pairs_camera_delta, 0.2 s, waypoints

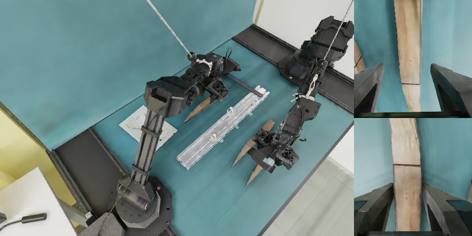R 329 146 835, 0 56 83, -67 -61 42, 26. L 126 -85 954, 0 55 83, 64 64 -42, 46. Camera 792, 0 -56 -83

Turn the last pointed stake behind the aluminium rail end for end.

R: position x=+0 y=+0 z=+0 rotation rx=+0.1 ry=+0.0 rz=+0.0 grip=-26 | L: position x=-1 y=+15 z=+14 rotation rx=-1.5 ry=-0.4 rz=+0.4 grip=+1
